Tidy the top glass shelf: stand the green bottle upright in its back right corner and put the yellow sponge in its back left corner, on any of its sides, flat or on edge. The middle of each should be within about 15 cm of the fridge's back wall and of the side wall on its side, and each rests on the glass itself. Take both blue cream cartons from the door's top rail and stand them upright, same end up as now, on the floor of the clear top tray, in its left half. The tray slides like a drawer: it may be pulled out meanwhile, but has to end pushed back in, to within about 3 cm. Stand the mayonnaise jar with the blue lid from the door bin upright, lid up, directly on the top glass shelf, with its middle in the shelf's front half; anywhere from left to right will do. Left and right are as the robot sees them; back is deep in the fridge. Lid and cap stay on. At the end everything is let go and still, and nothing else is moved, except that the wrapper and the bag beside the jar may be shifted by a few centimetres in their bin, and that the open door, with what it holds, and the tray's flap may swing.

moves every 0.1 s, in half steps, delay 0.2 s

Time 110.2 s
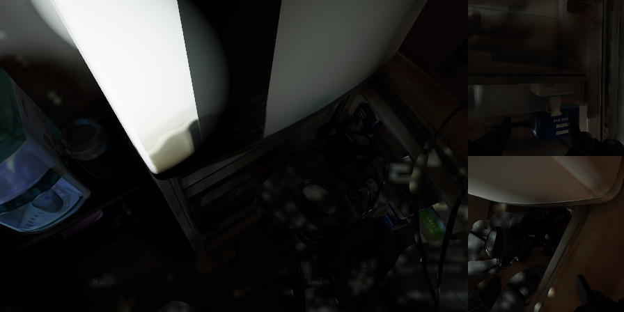C560 R596609357444575466548563561089e609605287 L581657359577512563436499577072e516634203

hold
hold
hold
hold
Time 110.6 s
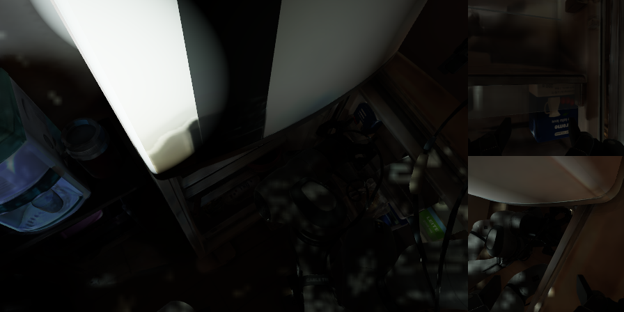C560 R596609357444575466548563561089e609605287 L581657360577512562437499578072e516634204

hold
L488496489
L478496480
L476498488498498500460
L478504497496496501460
L482508506493496502460
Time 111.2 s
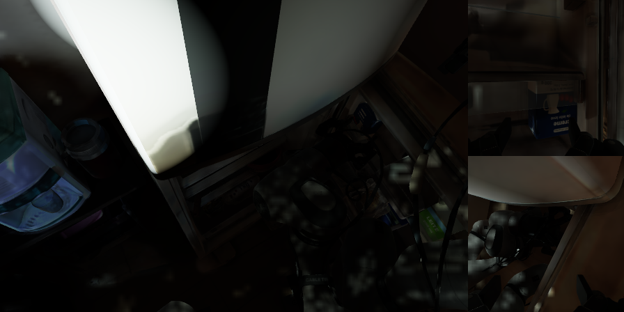C560 R596609357444575466548563561089e609605287 L580656360577512563437498578071e516633204

L485508513493494504460
L485508521493494504460
L485506527495492505460
L490502524495492503469
